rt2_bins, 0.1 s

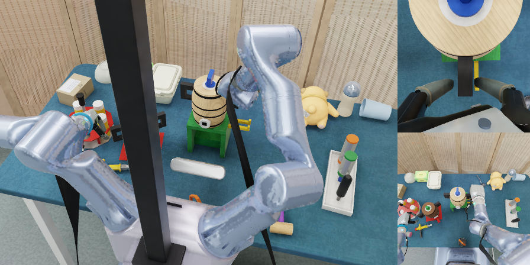R 482 -63 251, 0 25 -97, 100 -2 -1, 25, tips 3 75 131, 5 124 138, -7 87 84, -25 86 81, -44 91 80. L 351 340 115, 20 -46 -87, 80 59 -13, 34, tips 0 65 136, 1 123 144, 11 83 87, 29 84 82, 48 90 80. Camera -438 -171 1050, 67 17 -72, 24 -97 0

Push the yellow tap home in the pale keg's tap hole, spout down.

0 128 128 128 128 128 128 172 128 128 128 128 128 128 128 128 128 128 128 128 128 128 128 121 128 120 141 123 121 168 128 128 128 128 128 128 128 128 128 128 128 128 128 128 128
